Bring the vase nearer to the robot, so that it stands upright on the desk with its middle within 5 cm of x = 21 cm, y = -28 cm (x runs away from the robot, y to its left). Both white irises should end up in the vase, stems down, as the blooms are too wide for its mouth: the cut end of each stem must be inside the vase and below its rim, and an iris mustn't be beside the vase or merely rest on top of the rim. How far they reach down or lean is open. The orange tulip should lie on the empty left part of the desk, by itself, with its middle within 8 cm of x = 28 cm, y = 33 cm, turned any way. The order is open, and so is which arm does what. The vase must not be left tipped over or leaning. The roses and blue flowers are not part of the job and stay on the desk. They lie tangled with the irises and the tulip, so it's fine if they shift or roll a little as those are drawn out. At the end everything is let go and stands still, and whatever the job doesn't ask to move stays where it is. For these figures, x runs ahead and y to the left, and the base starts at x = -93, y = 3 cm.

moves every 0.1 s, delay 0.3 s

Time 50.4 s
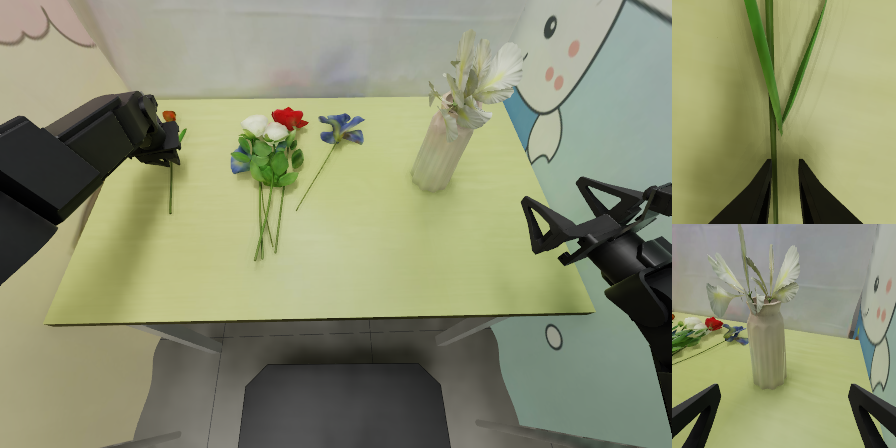C560 R581590316465509593593500536099e604592194 L406635365495598518596500526020e404558284

L515452499509502502500
L516440497516501504500
L524448493517505504500
L529458495515506503500e485505480
L520476496509505501500e494506489
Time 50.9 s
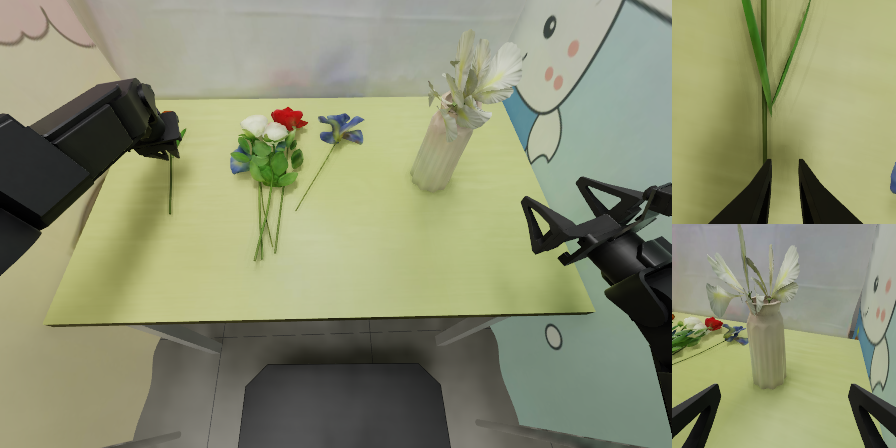C560 R581590316465509593593500536099e604592194 L409628364494598519595500530020e401557282

L508489498504502499500
L497495498
L494496499
L495496499
L494496499
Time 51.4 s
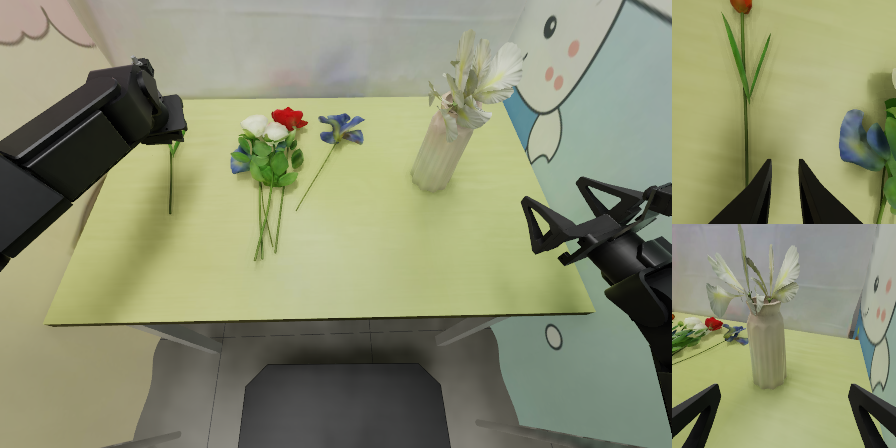C560 R581590316465509593593500536099e604592194 L418613362491592537597499526020e395559275

L495496499
L496497499
hold
hold
hold
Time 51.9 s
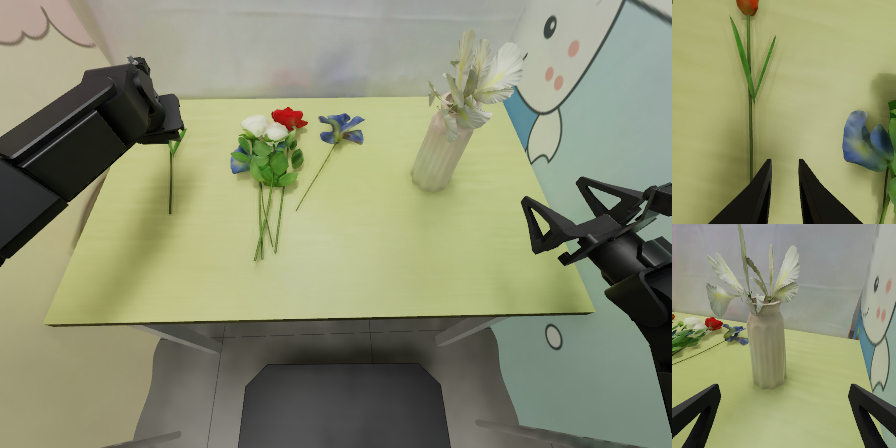C560 R581590316465509593593500536099e604592194 L417612362490592538596499527020e394558274

hold
hold
hold
hold
hold
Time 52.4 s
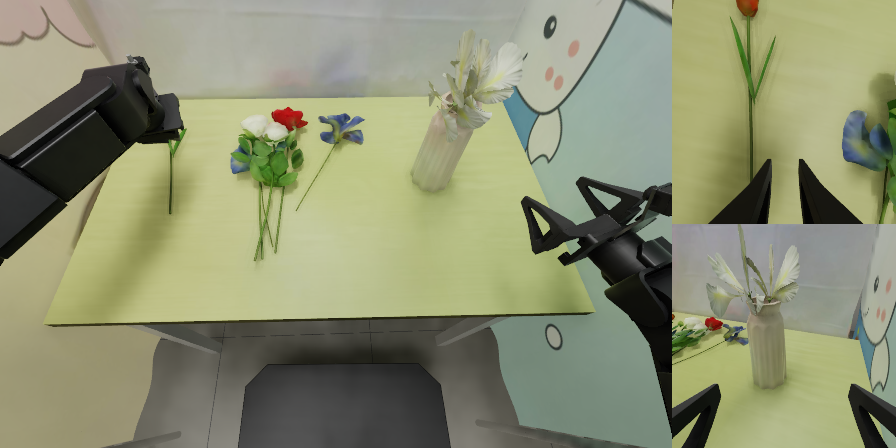C560 R581590316465509593593500536099e604592194 L417612362490592538596499526020e394558274

hold
hold
hold
hold
hold
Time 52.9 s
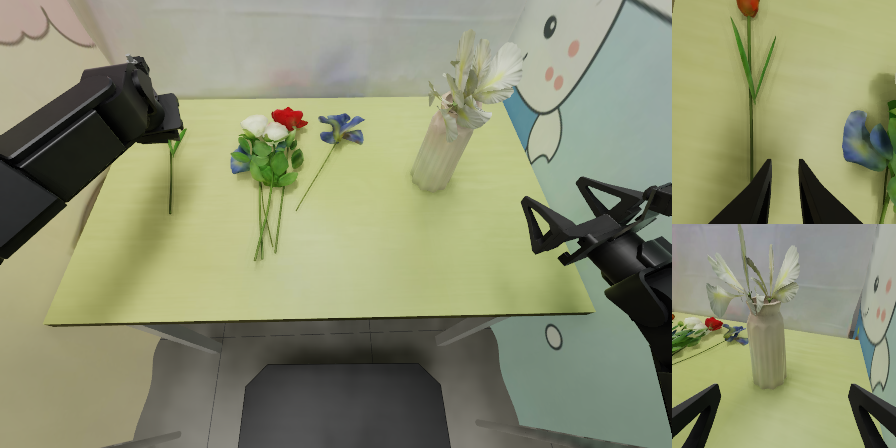C560 R581590316465509593593500536099e604592194 L417612362490592538596499526020e394558274

hold
hold
hold
hold
hold
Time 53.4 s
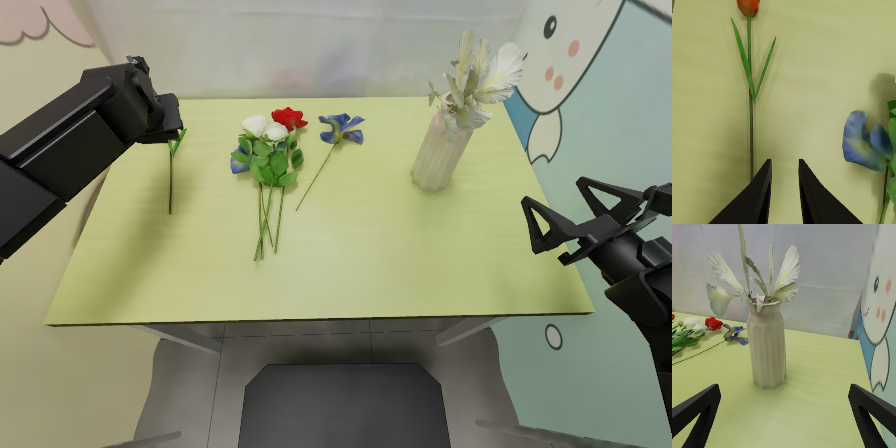C560 R581590316465509593593500536099e604592194 L417612362490592538596499526020e394558274

done
